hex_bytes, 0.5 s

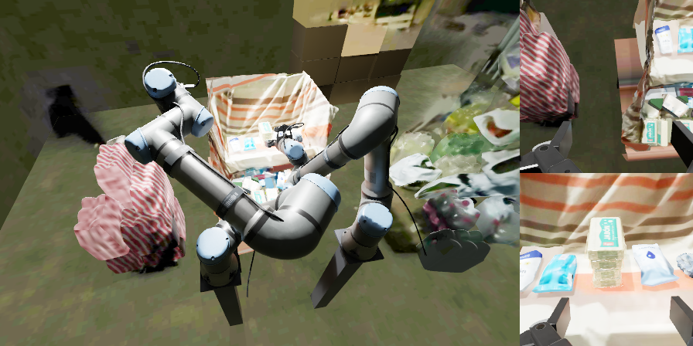R 92 831 988, -18 52 84, 98 1 21, 87. L -287 557 723, -11 86 49, 98 2 19, 88. Camera 1004, 0 74 67, 100 0 0

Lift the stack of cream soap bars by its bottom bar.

6D2790C1E8029357FF2CF800800800800800800000
